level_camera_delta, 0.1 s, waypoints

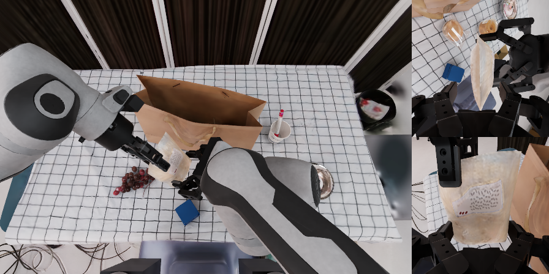R -59 576 145, -74 63 24, 39 10 92, 77. L -119 527 147, 56 77 -31, 67 -64 -38, 61. Camera 842, 0 93 38, 100 0 0

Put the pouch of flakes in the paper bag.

R499503502499500498482 L501501502499500500500
